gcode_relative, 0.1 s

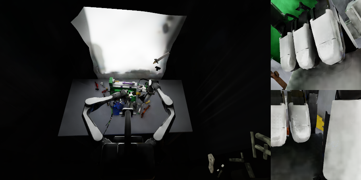R 511 -100 67, 65 30 -69, 74 -4 68, 20, tips 40 97 68, 43 50 73, 26 76 4, 40 74 -8, 53 73 -26. L 520 27 73, 91 27 -31, -33 1 -94, 20, tips 37 -96 69, 36 -49 71, 20 -73 12, 33 -72 -2, 47 -71 -16. Camera -172 -18 1301, 51 -3 -86, -1 -100 2

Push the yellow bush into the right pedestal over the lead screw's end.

T1 G91 G1 X0.0 Y0.0 Z0.0 A0.0 B0.0 C0.0 S0.0
T2 G91 G1 X0.0 Y0.0 Z0.0 A0.0 B0.0 C0.0 S31.8
